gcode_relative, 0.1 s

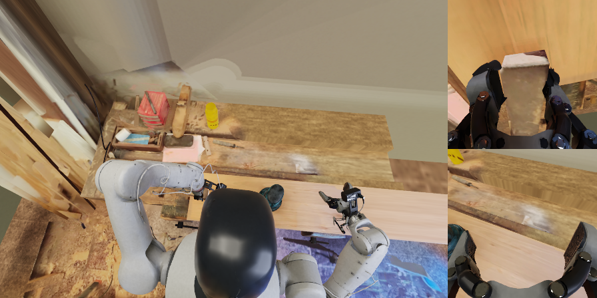R 353 -457 209, 89 36 -27, 37 -93 1, 120. L 306 121 69, -5 -15 -99, -97 25 1, 50. Camera 71 17 1153, 41 2 -91, 8 -100 2

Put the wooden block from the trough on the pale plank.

T2 G91 G1 X-0.5 Y-8.9 Z-0.4 A0.4 B-0.1 C-0.1 S11.8
